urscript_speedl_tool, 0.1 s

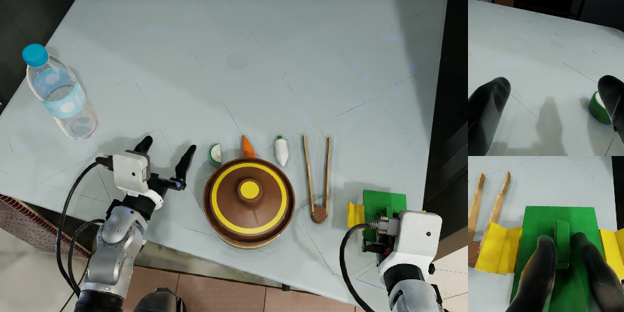R 236 619 189, 11 47 87, 99 1 -13, 10. L -111 622 318, 34 12 93, 93 -17 -32, 71. Camera 681, 0 90 44, 100 0 0

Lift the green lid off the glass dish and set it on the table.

speedl(in_tool([0.053, -0.007, -0.035, -0.06, -0.02, 0.02]), a=5) # right
rq_move(255) # right
speedl(in_tool([0.017, 0.002, -0.160, -0.34, -0.34, 0.28]), a=5) # left
rq_move(0) # left
